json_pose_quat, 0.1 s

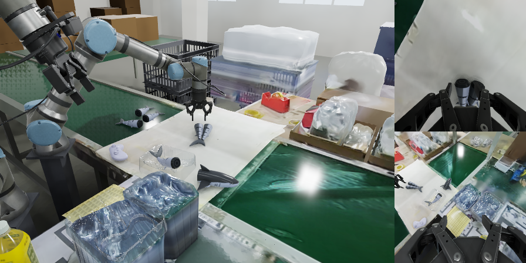R 369 -260 438, 48 1 -88, 2 -100 0, 88. L 698 374 65, 0 0 -100, 100 -5 0, 61. Camera 600 -915 681, 6 88 -47, 100 -7 0
{"right": {"position": [0.369, -0.260, 0.438], "rotation": [0.003, -0.969, -0.008, -0.247], "gripper": 0.088}, "left": {"position": [0.698, 0.374, 0.065], "rotation": [0.002, 0.725, 0.688, -0.001], "gripper": 0.061}}

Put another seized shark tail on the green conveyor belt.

{"left": {"position": [0.697, 0.385, 0.061], "rotation": [0.000, 0.731, 0.682, -0.001], "gripper": 0.060}}
